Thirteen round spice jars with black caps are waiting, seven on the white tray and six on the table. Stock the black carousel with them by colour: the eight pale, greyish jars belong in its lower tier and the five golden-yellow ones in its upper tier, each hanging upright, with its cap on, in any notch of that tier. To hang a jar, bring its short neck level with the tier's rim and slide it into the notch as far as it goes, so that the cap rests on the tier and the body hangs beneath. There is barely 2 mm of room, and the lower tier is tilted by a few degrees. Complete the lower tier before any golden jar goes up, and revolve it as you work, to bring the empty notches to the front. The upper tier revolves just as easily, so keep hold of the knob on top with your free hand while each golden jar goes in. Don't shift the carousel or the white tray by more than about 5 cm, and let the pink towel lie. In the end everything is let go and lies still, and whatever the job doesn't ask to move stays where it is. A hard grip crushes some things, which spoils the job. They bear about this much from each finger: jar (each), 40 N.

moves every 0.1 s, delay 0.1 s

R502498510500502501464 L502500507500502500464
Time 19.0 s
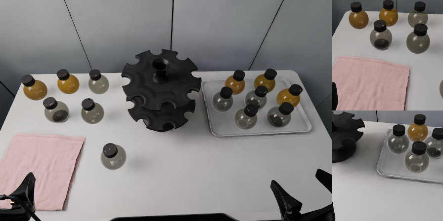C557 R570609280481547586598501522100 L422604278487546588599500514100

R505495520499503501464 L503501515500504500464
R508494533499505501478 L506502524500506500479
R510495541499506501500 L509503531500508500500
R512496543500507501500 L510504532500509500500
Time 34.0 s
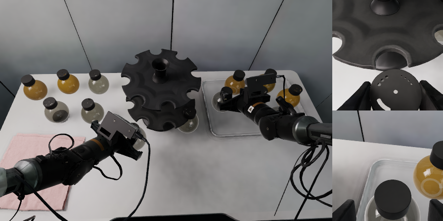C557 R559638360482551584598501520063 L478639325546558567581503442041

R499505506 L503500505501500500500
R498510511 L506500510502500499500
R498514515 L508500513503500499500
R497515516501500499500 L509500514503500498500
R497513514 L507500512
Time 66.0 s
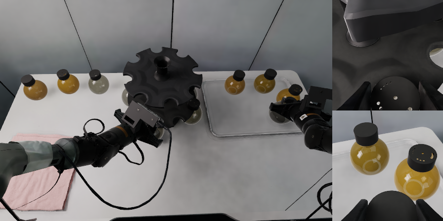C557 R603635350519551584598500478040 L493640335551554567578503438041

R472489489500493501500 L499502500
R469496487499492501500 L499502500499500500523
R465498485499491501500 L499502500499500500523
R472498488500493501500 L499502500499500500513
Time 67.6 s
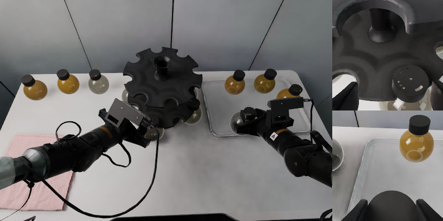C557 R564634336483552584598503517040 L481632333546553571583502444063

R471499489502490501500 L464498520500488500500
R471499489502490501500 L466501523500488500500
R472499490502491501500 L467503525500488499500
R471500490501491502500 L470505529501488499500
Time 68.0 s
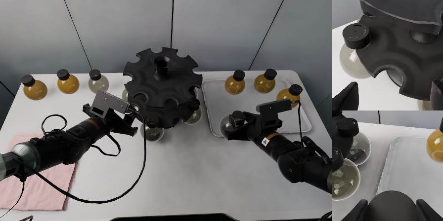C557 R555634333473551582596504529040 L469632340536553576590502456063

R471502490501491502500 L471505531501488498500
R473504490500491501500 L473504531502489498500
R472506490500491501500 L472504532502489498500
R471506489499491501500 L472503534502490498500
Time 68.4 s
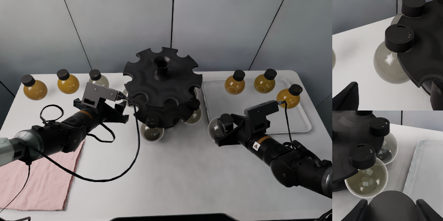C557 R545634330464549579592504539040 L460634350527552581595501468063

R472506490500491501500 L473503533502490498500
R471506491500491501500 L474502533502491499500
R470505493500491502500 L474503534502491499500
R470505494500491502500 L475502533501492499500
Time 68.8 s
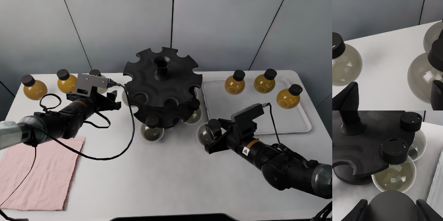C557 R536637327456550574587505549040 L451636362519551584598500478063

R469503497500492502500 L474503533501492499500
R470502498501492501500 L475503531501493499500
R473501498501493501500 L478505526500494500500
R480500499501495501500 L484505519499495500500
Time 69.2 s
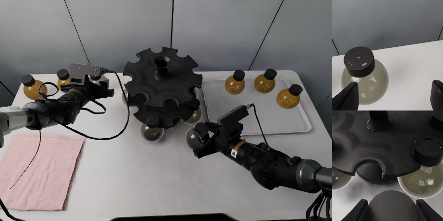C557 R527639326449551570582506556040 L442637373512549586599499487063

R483500500501496501500 L487504515499496500500
R486500501501497501500 L489503513
R487499501501497501500 L490503511499497500500
R489498501 L490503509
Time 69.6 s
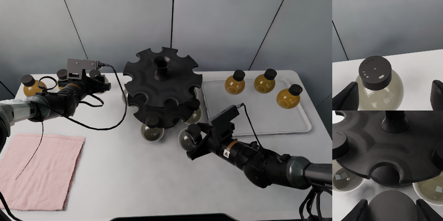C557 R522640326446551568580506559040 L439638378509549587600500490063

R491498501 L493502507
R491499501501498501500 L493502506499498500500
R492499501 L494502506
R492499501 L494502506
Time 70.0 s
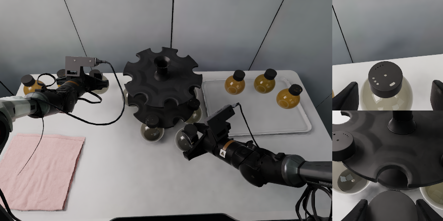C557 R520640326445551567579506561040 L437638380507549587600499492063

R492498501 L494502505
R494498501 L496502502
R497497501 L499501501
R498497501
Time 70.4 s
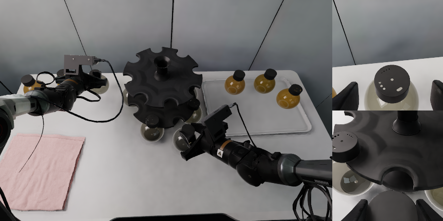C557 R518640326445550566579506561040 L435639382507550587600499493063

R498497501
R498497501
R498498500
hold
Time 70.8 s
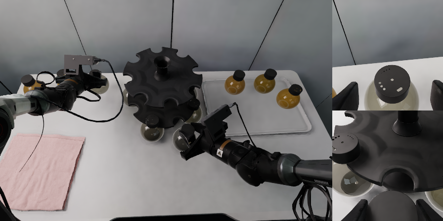C557 R518640326444550566579506562040 L435639382507550586600499493063

hold
hold
hold
R499500505501500501500
R497500511
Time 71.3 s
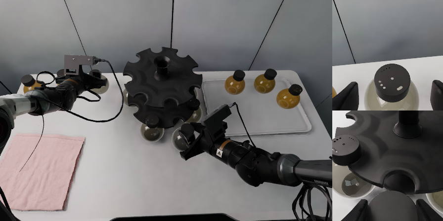C557 R518640326444549567579506562040 L435639382507550586600499493063

R496500515502501502500 L500504505501499501500
R496499517 L500509511
R496500515 L500514516
R496500513501501501500 L500515518
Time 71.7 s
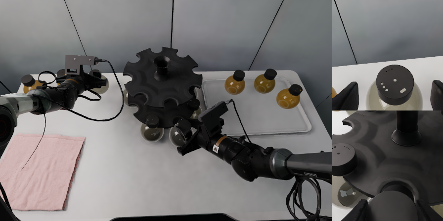C557 R516640331444547568579506561040 L435642384505551586600501493063

R496500512 L501512516
R496500513 L501510514
R496499514501502501500 L501506510
R496498514 L501504508
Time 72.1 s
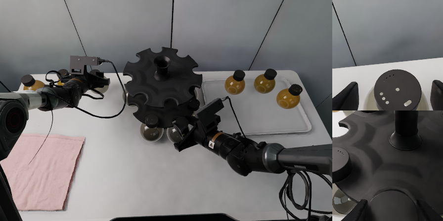C557 R514641334444548568579506561040 L435647389505551586600501493063

R497497513 L500501505
R497497512 L500499503
R499500508499501500500 L500498502502500499494
R501503506498501499500 L500498502502500499494
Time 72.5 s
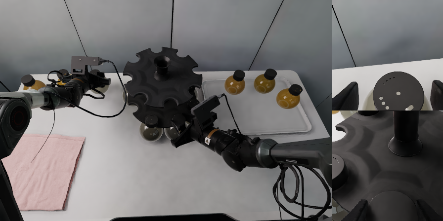C557 R512642336444547568579506561040 L435647390505551586600501493061

R502503504 L500498501502499499489
R503502503 L501498501501500499489
R503502502498501500524 L500499501501500500489
R503501502498501500524 L500500500500500500489
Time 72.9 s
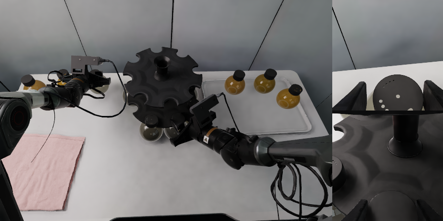C557 R512642337445548568579506561049 L435647390506550587600500494045

R503502502498501499514 L500493500500500500489
R503504501 L500488500500500500489
R507498494 L500480499500500500494
R511491488 L501471499500500500494
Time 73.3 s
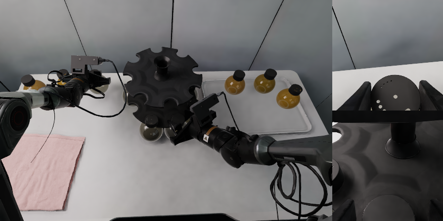C557 R512642337445549568580506560063 L435646390506551586600500494041

R523481483500502499500 L503461495501500500494
R534474481500504499500 L504455491501501500505
R541480493499508499500 L508464481501502500500
R542487507499510498500 L512476473500503500500
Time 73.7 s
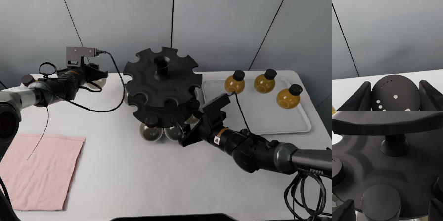C557 R521634333448548570582506557063 L435634388506549587600500493041

R539494514499511498500 L514488470498504500500
R537498519499511498500 L515495468498504501500
R535499523499511497500 L516497467499505501500
R532499526499511498500 L516499468499505501500
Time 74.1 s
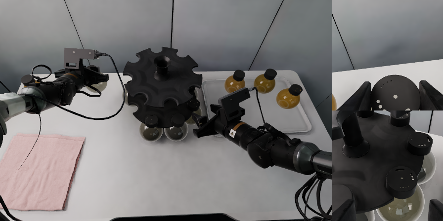C557 R534633340459551576589505545063 L439633378509552585599501489041

R531501528499510498500 L515499469500505501500
R531505529499510498500 L515499469501505501500
R530507529498510498500 L515499470501505501500
R529507529498509498500 L515500470501506501500
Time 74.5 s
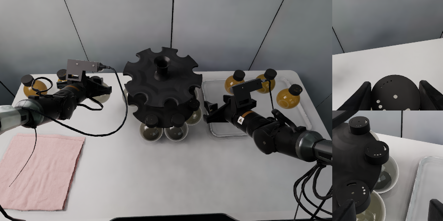C557 R544633350469551580594504534063 L444635367512553584599501485041

R530507530498509498500 L516501470501506502500
R530506529498509498500 L516501470501506501500
R530507529498508498500 L518501470501507501500
R530507529499508498500 L518501471501507501500
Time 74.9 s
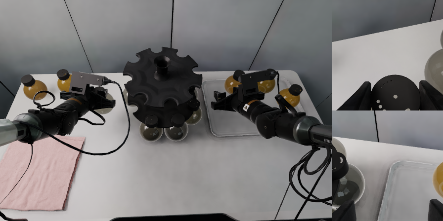C557 R554634360479553582597503523063 L449637358517554582598503478041

R529507528499508498500 L519501472501507501500
R529506528498507498500 L522500474501508501500
R528506527498507498500 L523499477501508500500
R525506524498506499500 L521498481501507500500
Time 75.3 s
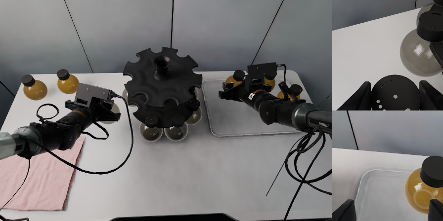C557 R564636370487554583599501515063 L455638349523555580595503470041

R519505518499505499500 L516497486501505500500
R515505515499504500500 L514496489501505500500
R513504512499503500500 L512496491501504500500
R512504511499503500500 L511496493501504499500
